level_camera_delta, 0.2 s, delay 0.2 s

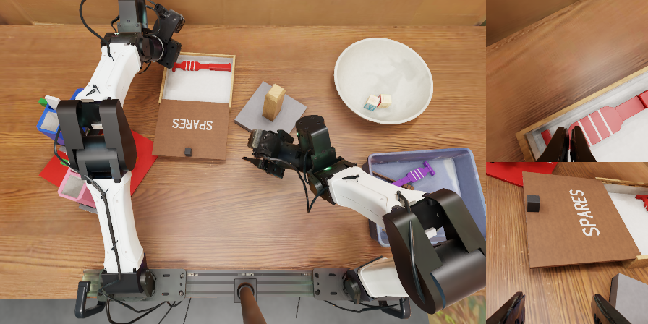R 25 715 257, -80 50 33, 27 -19 94, 45. L -179 732 561, 34 75 56, 85 0 -52, 0. Camera 816, 1 95 30, 100 -1 0

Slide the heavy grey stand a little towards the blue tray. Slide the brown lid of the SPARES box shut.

R436501500489487490499
